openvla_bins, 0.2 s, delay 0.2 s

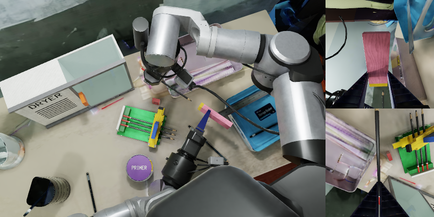R -16 -101 879, 0 25 97, -57 79 -21, 5. L 142 19 847, 52 -82 21, -1 25 97, 40. Camera 982, 0 -25 -97

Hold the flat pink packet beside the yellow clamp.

137 134 128 128 128 128 0 128 128 128 128 128 128 0
